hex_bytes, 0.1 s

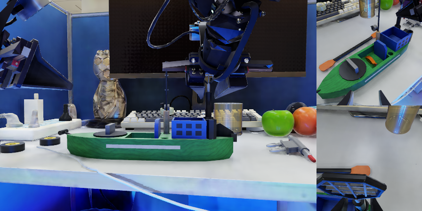R 93 -2 442, 1 57 82, 100 1 -2, 24. L -142 -17 351, 69 34 64, 69 -1 -73, 26. Camera 111, 0 4 100, 100 0 0

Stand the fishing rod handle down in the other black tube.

8027FC7867FE7EF7FCB9C800800800800800800B3D
